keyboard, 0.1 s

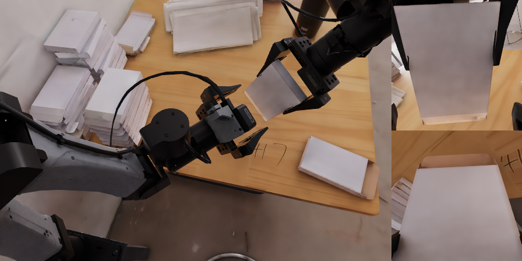R 120 387 281, -62 78 -5, 50 35 -79, 86. L 65 410 254, 83 9 56, 48 39 -79, 97. Camera 546, -9 88 46, 100 10 0

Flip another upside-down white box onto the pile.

R> r1 x3 L> f1
